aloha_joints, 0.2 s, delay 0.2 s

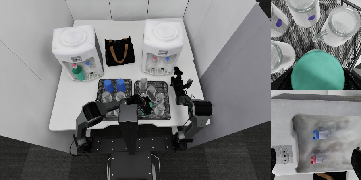R joints 0 96 -30 -2 -57 90, 427 -304 224, 99 3 -10, -10 0 -100, 99. L joints -62 113 -79 5 36 -4, 225 -107 122, 21 -36 -91, -88 -48 -1, 61. Camera -162 -4 1091, 47 -2 -88, -3 -100 1
[-1.086, 1.970, -1.382, 0.095, 0.626, -0.075, 0.61, -0.002, 1.676, -0.523, -0.038, -0.990, 1.575, 0.99]

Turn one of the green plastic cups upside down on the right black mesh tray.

[-1.086, 1.970, -1.377, 0.095, 0.622, -0.077, 0.21, -0.008, 1.674, -0.516, -0.042, -0.982, 1.577, 1.00]
